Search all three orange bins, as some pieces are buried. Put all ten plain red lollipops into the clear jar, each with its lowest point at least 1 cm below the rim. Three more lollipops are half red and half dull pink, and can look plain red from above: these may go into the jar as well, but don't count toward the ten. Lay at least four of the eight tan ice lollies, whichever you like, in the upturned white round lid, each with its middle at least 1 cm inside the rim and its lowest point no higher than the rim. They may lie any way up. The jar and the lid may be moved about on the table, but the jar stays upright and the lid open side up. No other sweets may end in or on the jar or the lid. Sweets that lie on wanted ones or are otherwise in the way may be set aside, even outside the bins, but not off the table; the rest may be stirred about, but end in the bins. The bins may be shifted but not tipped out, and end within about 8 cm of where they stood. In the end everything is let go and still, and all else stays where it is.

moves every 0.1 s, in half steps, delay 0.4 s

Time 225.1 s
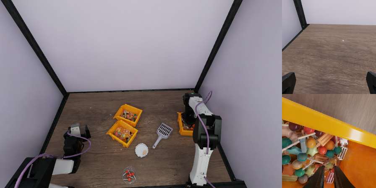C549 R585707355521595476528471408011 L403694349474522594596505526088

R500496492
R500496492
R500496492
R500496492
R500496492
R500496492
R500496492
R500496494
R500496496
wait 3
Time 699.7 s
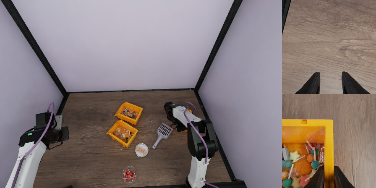C549 R579702355565575504508498400010 L396677328487587547596500527026

R480488607500446502490
R478488609500446502490
R476488611500444502490
R468488604500446502490
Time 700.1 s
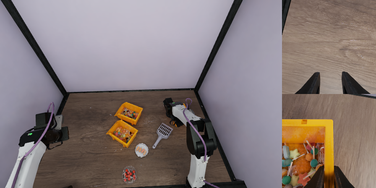C549 R577703367563576518530498405010 L396677328487587547596500527026

R461488598500448502490
R445488583498452500490
R434488572498456500490
R419488558498462500490
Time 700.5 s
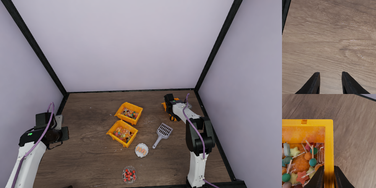C549 R575703380557576531549498413010 L396677328487587547596500527026

R403490545498464500490
R390490536498466500490
R388490530498468500490
R392488526498472500490
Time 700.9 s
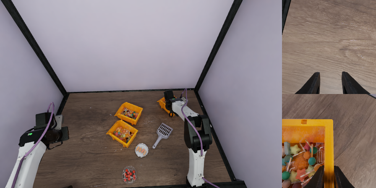C549 R571703390551576540563498422010 L396677328487587547596500527026

R399488524498474500490
R401486523498476498490
R403484521498476498490
R403484519498476498490
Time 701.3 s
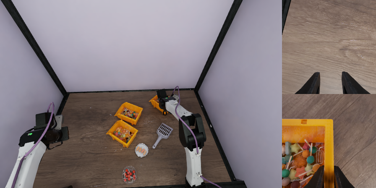C549 R556703396544576547573499432010 L396677328487587547596500527026

R403484517498478498490
R409486515498478498490
R413486515498480498490
R419488512498480498490
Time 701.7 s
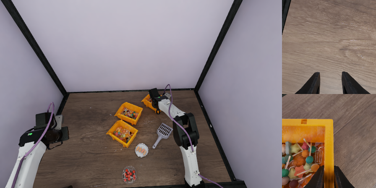C549 R542703399539576551579500439010 L396677328487587547596500527026

R423486512498482498490
R429486508498482498490
R431486508498482496490
R436488506498484496490
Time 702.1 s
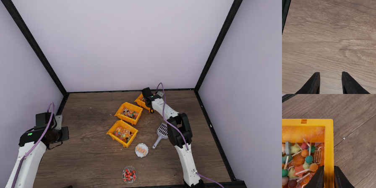C549 R531703402535577554584500446010 L396677328487587547596500527026

R438490505498484496490
R444492503498486498490
R452494499498488496490
R462496498498490496490
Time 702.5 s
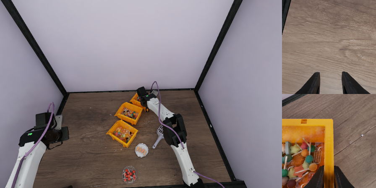C549 R522703405532577556587500451010 L396677328487587547596500527026

R470498496498490496490
R478498493496492496490
R480500493496492496490
R480500493496492496490
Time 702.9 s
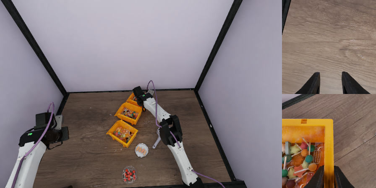C549 R516703407529577557589500455010 L396677328487587547596500527026

R482500491498494496490
R482500491498494496534
R482498491498494496534
R484498491498494496530
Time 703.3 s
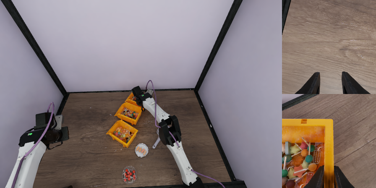C549 R515703407529577558589500455010 L396677328487587547596500527026

R482496495
R482496495
R482496495
R482496493
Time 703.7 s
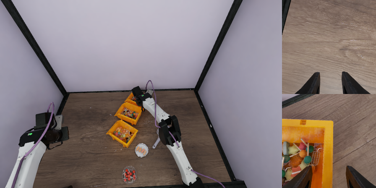C549 R515704406529577557590498456043 L396677328487587547596500527026

R482496495
R482496495
R484496495
R484496495
R484496495
R484496495
R484496495
R486496495
R490496497
R496498500
hold
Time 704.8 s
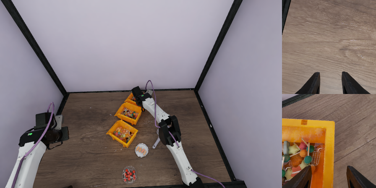C549 R515704406529577557590498457043 L396677328487587547596500527026

hold
hold
R500488498
R500476494
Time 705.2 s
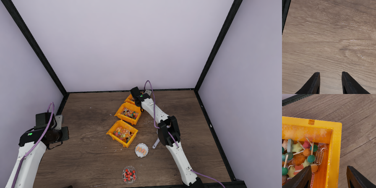C549 R513704405529577558591497458043 L396677328487587547596500527026

R497450484
R497424476502502502500
R498404472506502504500
R499388474510504507500
R519382475514504509500
R535376474516506509500
R578370464519506511500
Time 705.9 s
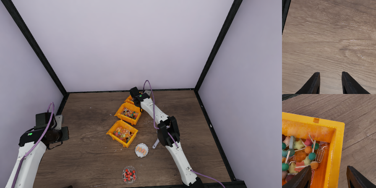C549 R512702402530578555592493460043 L396677328487587547596500527026

R610368462523506513500
R637372457523506513500
R648368472529508516500
R617382492531508516500
